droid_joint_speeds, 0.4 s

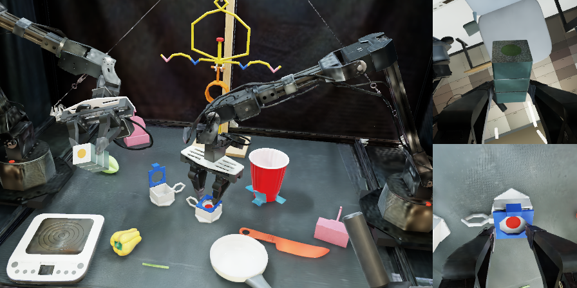R joints 2 27 -1 -1 62 121, -27 0 47, 1 2 -100, -46 -89 -2, 34. L joints 9 -19 46 -65 76 -47, -161 217 228, -87 -14 -47, -2 -95 31, 36. Camera -808 -98 618, 88 9 -47, 12 -99 4

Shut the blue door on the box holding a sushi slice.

[0.00, 0.00, 0.01, 0.00, 0.00, 0.00, 0.47, 0.00, 0.00, 0.00, 0.00, 0.00, 0.00, 1.00]
